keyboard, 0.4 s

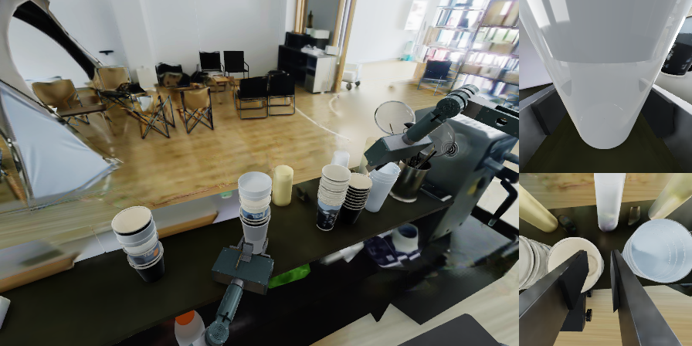R 367 431 655, -16 87 47, 94 0 33, 22. L -8 619 512, 28 7 96, 96 0 -28, 62. Base. Head -20 35. Camera 654, 0 57 82, 100 -1 0

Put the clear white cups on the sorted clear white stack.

R> d2 r22 x1 L> x3
